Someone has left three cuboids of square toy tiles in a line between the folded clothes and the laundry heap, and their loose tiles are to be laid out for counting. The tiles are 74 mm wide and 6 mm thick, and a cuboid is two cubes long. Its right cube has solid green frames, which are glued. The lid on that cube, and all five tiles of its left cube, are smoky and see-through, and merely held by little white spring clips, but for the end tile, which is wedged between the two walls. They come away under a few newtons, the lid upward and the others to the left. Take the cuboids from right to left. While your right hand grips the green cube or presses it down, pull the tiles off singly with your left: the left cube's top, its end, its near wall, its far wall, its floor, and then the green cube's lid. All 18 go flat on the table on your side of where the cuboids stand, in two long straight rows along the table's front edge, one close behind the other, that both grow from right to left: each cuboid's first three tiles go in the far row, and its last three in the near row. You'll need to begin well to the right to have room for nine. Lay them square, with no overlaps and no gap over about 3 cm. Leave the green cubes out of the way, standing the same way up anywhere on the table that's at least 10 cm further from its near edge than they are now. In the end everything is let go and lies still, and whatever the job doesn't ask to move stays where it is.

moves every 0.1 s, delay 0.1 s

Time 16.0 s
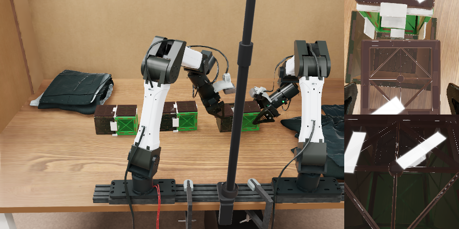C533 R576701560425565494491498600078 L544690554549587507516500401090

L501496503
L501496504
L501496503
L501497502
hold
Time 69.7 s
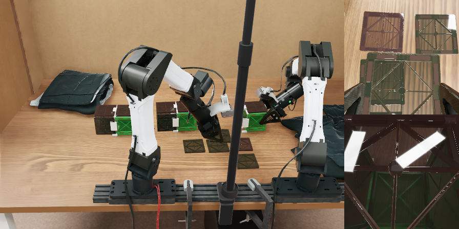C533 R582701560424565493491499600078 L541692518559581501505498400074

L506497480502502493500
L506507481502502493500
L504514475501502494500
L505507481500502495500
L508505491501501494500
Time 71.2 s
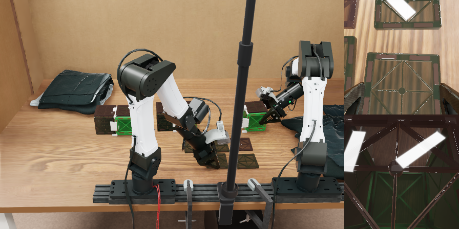C533 R582701560424565493491499600078 L538709505561579504505501400074

L507500497499502497500
L505499497499502497500
L505499497499502498500
L505500497499502498500
L505499497499502498500
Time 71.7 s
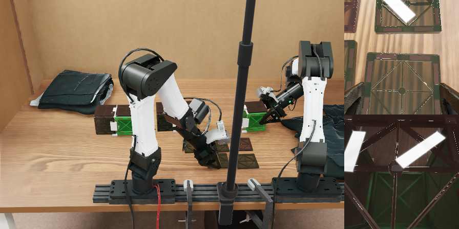C533 R582701560424565493491499600078 L539709506562578503504501400074

L504499497
L503499498
L502499498
L502499499
L502499499
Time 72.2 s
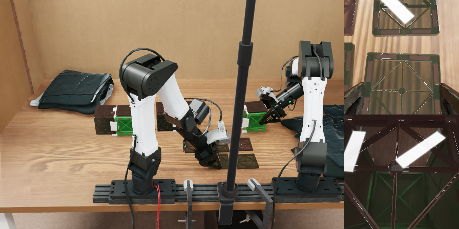C533 R582701560424565493491499600078 L540709505563577502504500400074

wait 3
L501499500500501499514
L501499500500501499512
L500499501500500500507
L500500502
L500500502
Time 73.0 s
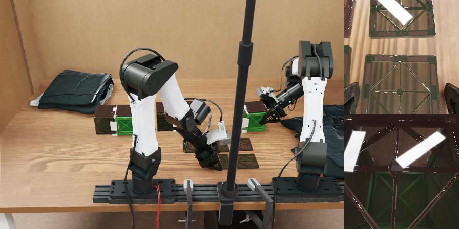C533 R582701560424565493491499600078 L540709504564577501502499400086

L500500502
L503492502502500497500
L507484503503501494500
L514463514507501491500
L522443526511501487500
L530435544510499487500
L531439555506498490500
L526454554502498493500
L523467549500499494500
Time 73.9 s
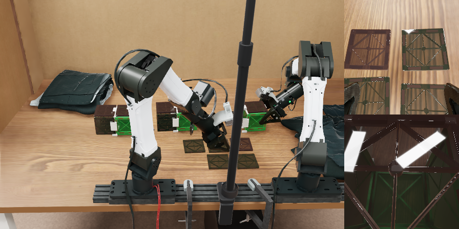C533 R582701560424565494491499600078 L548693516569572505504503400086

L519475539500500495500
L519475538501500494506
L520474541502500494506
L521474544503500493500
L516477535504500494500
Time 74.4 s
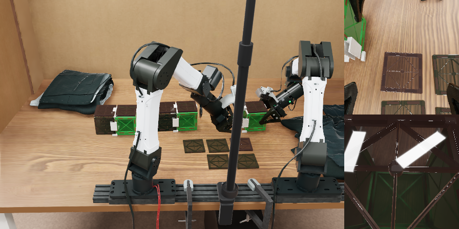C533 R582701560424565494491499600078 L556688531570571503505500400091

L515478534503500494500
L517479538502500494500
L520478545503499494500
L514480535503499494500
L515481534503499494500
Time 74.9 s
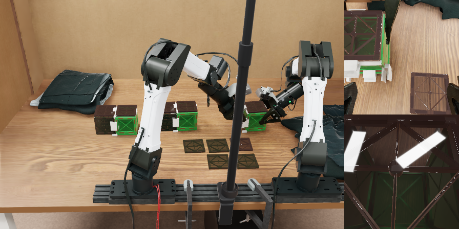C533 R582701560424565494491499600078 L564684544572569504506500400091

L517483537502499494500
L519484540501498495500
L514485533501498495500
L513491525501498495500
L512495518501498495500
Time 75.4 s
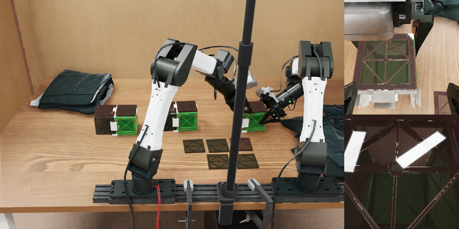C533 R582701560424565494491499600078 L571683555573568505506500400091

L511500514500498496500
L511498512501499496500
L510495511501499496500
L508495509501499497500
L508493508502499496500
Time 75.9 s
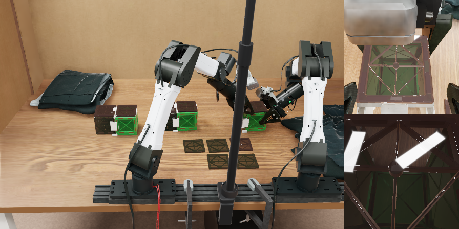C533 R582701560425565494491499600078 L573687558574567505508499400091

L510493508502499496500
L510495506502500497500
L511497505501500497500
L510493506502500497500
L508489507503499497500
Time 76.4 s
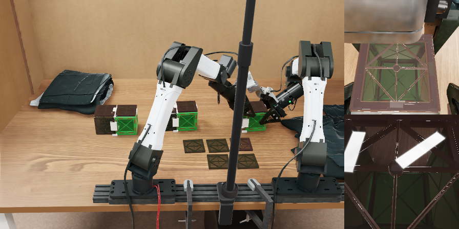C533 R582701560425565494491499600078 L575690558574567505508498400091

L507486508503499496500
L506486508503499496500
L506487507503499497500
L505487507503500497500
L505489505503500497500
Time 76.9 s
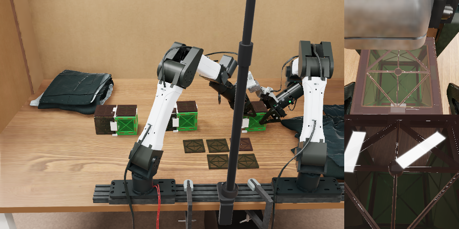C533 R582701560425565494491499600078 L576690559575566505508499400091

L503492503
L501496501
L500497500
L500497500
L501497500
L501497500
L501497500
L500497500
L501497500
L500497500
L500497500
L500498500
L500498500
L500498500500500500477
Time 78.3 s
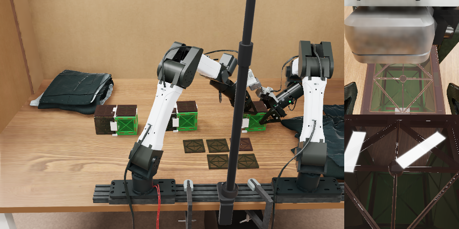C533 R582701560425565494491499600078 L577688560576565507508500400091

L500498500500500500477
L500498500500500500489
L500499499500500500494
L500499500500500500494
L500499499500500500494
L500499500500500500504
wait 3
L500494500
L500488501501500500500
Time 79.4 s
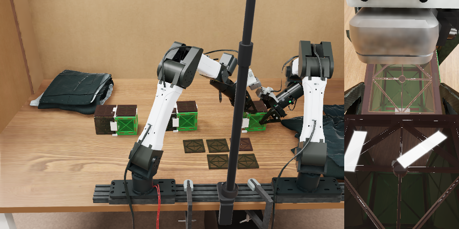C533 R582701560424565494490498599078 L577688560576565507509500400074

L501484501
L501480501
R501502501 L501482500
R502503500 L501484499
R502503500 L492479499
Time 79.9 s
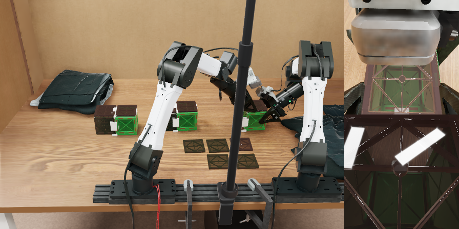C533 R581700560423564494490498600078 L577687560575566506509499400074

R502503500 L484473499502500498500
R502503500 L476462494503500497500
R505505501499501497490 L472453489503501496500
R508507501499501496490 L475459491503502496500
R503503500 L471482488501501498500
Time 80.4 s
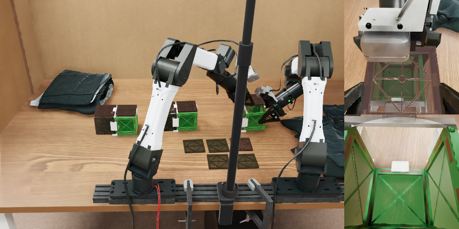C533 R582700560424565494491499600078 L572677557575566507509500400074

R498502499 L470496479
R496501499 L465498472499502499500
R497501499 L471500480
R498501499 L470507479
R498501500 L466513474
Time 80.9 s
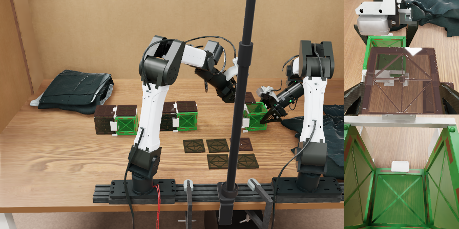C533 R583701560425566494492499600078 L562672550576564506508501400074

R498501500 L462514471498500502500
R498501500 L472509482
R500496503501500501490 L473509481
R503492507501501501490 L469514475
R505488511502503501490 L464517469498501501500
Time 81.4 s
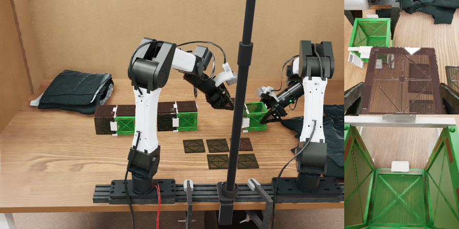C533 R583701560425566494492499600078 L552673541576565506508500400074

R509487518502506501490 L464516469
R511488521501508501490 L464518468
R515488524500511502490 L464519467
R519492527498514502490 L465521467
R520494529497516503490 L466522467499502501500
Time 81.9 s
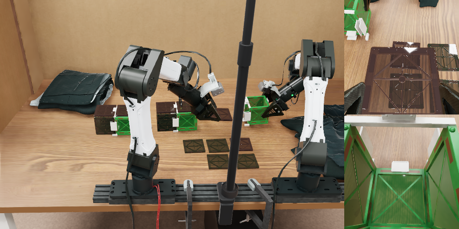C533 R585697566426567499495495600078 L539676529576565506508500400074

R520494532497516503490 L467523466499503501500
R514494523498513504490 L477518475
R514494525498513504490 L478520476
R515495528498515505490 L476524473
R519496533499517505490 L470529466497502500500
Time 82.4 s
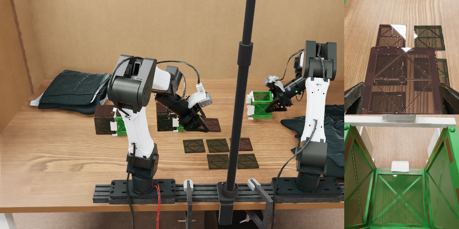C533 R593697576428568509510497599078 L527681518576565505506501400074

R515495524498514505490 L479522474498503500500
R513495522498513505490 L483526478499503499500
R511496524499512505490 L483532477500503499500
R513498526499513505490 L480539474498503500500
R512498521499511506490 L484532477499503500500
